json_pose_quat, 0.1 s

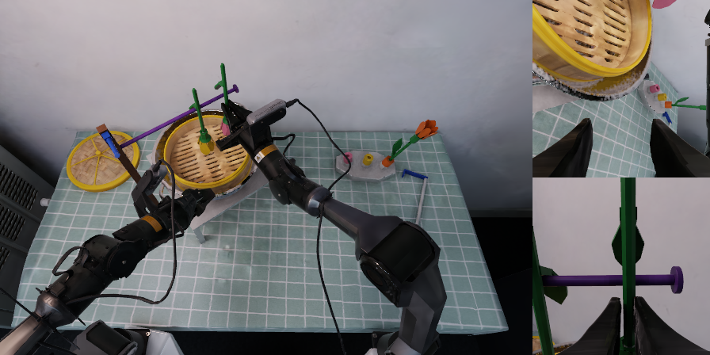R 467 73 319, 80 59 14, 59 -81 0, 7. L 273 122 252, 70 -48 -53, 19 -60 78, 39. Camera -17 -15 849, 50 1 -87, 1 -100 0
{"right": {"position": [0.467, 0.073, 0.319], "rotation": [0.233, -0.624, -0.206, -0.717], "gripper": 0.007}, "left": {"position": [0.273, 0.122, 0.252], "rotation": [0.375, 0.840, 0.247, 0.304], "gripper": 0.039}}

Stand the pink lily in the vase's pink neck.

{"right": {"position": [0.436, 0.046, 0.333], "rotation": [0.236, -0.625, -0.197, -0.718], "gripper": 0.000}, "left": {"rotation": [0.375, 0.841, 0.247, 0.303], "gripper": 0.040}}
